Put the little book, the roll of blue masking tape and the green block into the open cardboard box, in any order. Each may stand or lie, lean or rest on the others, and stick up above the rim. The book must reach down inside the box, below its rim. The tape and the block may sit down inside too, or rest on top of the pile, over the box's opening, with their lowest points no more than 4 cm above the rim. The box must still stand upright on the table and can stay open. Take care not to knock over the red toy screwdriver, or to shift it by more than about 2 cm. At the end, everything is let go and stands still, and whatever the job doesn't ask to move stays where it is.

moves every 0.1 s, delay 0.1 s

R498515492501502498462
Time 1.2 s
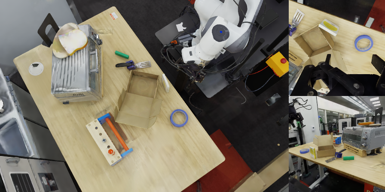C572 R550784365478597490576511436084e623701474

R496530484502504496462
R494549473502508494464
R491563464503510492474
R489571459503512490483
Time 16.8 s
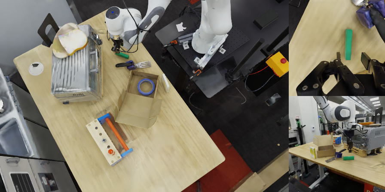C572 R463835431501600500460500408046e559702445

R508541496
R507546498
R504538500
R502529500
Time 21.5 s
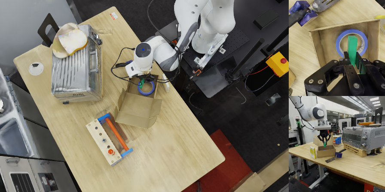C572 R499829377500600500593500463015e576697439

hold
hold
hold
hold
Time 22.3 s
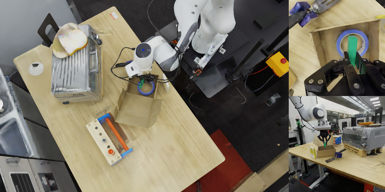C572 R499829378500600500592500462015e576697438

R497515500
R494530499
R495539499
R498543500
R499536500
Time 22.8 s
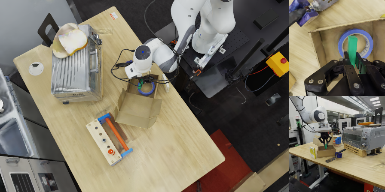C572 R497835378499600500592501462015e572698436

R500527500
R500517500
R500511500
R500505499
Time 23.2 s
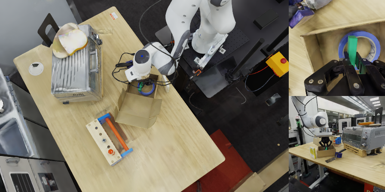C572 R497844378500600500592500462015e566701433

R500502500
R500501500500500500521
R499500500500500500521
R499500500500500500521
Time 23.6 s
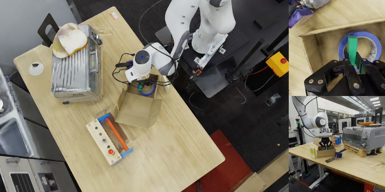C572 R497845378500600500592500462019e565701433

R499500500500500500513
hold
hold
hold
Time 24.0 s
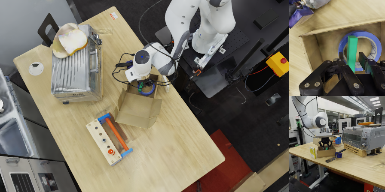C572 R497845378500600500592500462035e565701433

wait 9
R500485500
R501470500
R510457501500491499510
R521448502500483499510
R539445501500475498508
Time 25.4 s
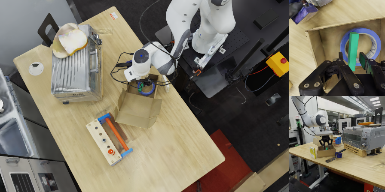C572 R496839377499600500594501465041e568700434

R554446501500470498500
R568455503500466498500
R576463505500465498500
R576475507500466498500
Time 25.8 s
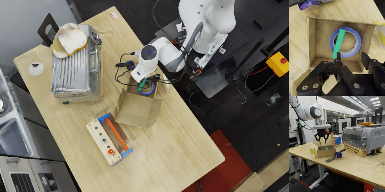C572 R506826374499600501600501493045e581695440

R573485509499468498500
R563493510499473498500
R553499511499477498500
R537500511499485498500
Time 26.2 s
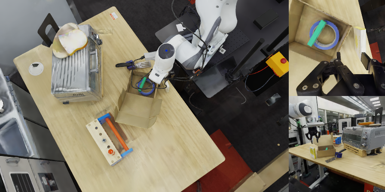C572 R524822373499600501597501523045e594693446

R523499509499491498500
R514498507499495499500
R510497506499497499500
R510498505499498498500
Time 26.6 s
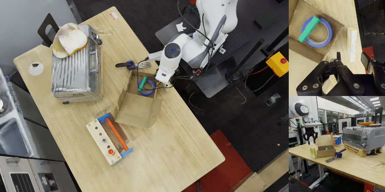C572 R529822375499600501595500531045e598693449

R510498505
R509497505
R506497504
R503497503
